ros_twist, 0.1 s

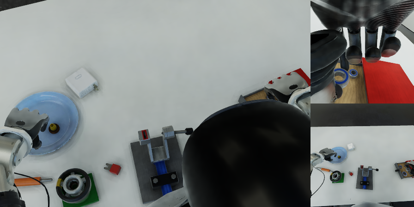R 252 -285 59, -1 -7 -100, -100 8 0, 24, tips -5 -72 135, -6 -110 133, 5 -76 88, 19 -80 85, 30 -85 75. L 328 264 52, 1 6 -100, 94 -35 -1, 24, tips -2 78 134, -4 115 134, 7 79 84, 22 81 85, 36 82 77. Camera -32 94 714, 48 -14 -86, -27 -96 0

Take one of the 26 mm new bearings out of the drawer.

right_twist: {linear: {x: 0.049, y: 0.122, z: -0.008}, angular: {x: 0.00, y: 0.01, z: 0.35}}
right_gripper: {position: 0.000}
right_thumb: {thumb_x: 0.000, thumb_y: 0.000, thumb_z: 0.000}
right_index: {index_x: 0.000, index_y: 0.000, index_z: 0.000}
right_middle: {middle_x: 0.000, middle_y: 0.000, middle_z: 0.000}
right_ring: {ring_x: 0.000, ring_y: 0.000, ring_z: 0.000}
right_little: {little_x: 0.000, little_y: 0.000, little_z: 0.000}
left_twist: {linear: {x: 0.110, y: -0.074, z: 0.003}, angular: {x: -0.16, y: 0.05, z: -0.26}}
left_gripper: {position: 0.022}
left_thumb: {thumb_x: 0.000, thumb_y: 0.000, thumb_z: 0.000}
left_index: {index_x: 0.000, index_y: 0.000, index_z: 0.000}
left_middle: {middle_x: 0.000, middle_y: 0.000, middle_z: 0.000}
left_ring: {ring_x: 0.000, ring_y: 0.000, ring_z: 0.000}
left_little: {little_x: 0.000, little_y: 0.000, little_z: 0.000}
